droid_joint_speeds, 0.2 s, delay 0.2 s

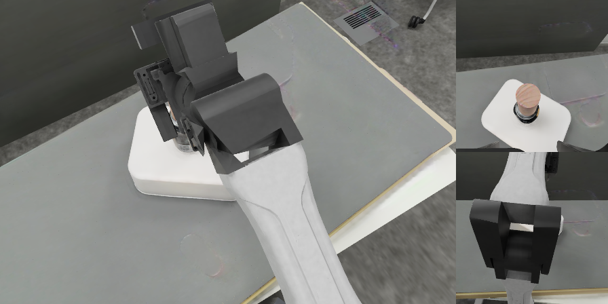R joints -28 97 122 -67 0 0, 355 -190 327, 65 -34 -68, -47 -88 0, 74. Camera 149 -1 759, 25 -34 -91, -81 -58 -1

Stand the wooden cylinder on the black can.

[0.00, 0.02, 0.04, -0.03, 0.00, 0.00, 0.01]
